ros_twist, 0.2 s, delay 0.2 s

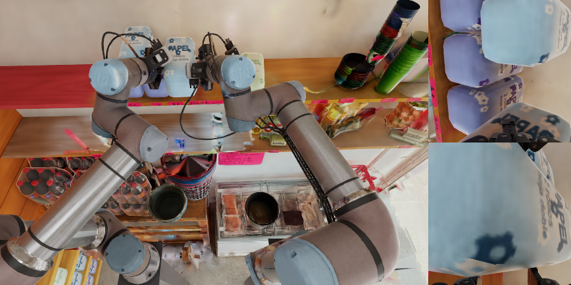R 528 40 563, 77 35 -54, 57 0 82, 53. L 517 169 574, 81 -21 -55, 56 0 83, 0. Camera -160 0 1096, 57 0 -82, -2 -100 -1

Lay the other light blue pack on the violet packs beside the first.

right_twist: {linear: {x: 0.057, y: 0.002, z: 0.006}, angular: {x: 0.00, y: 0.06, z: -0.02}}
right_gripper: {position: 0.052}
left_twist: {linear: {x: 0.059, y: -0.001, z: 0.003}, angular: {x: -0.01, y: 0.02, z: 0.00}}
left_gripper: {position: 0.000}
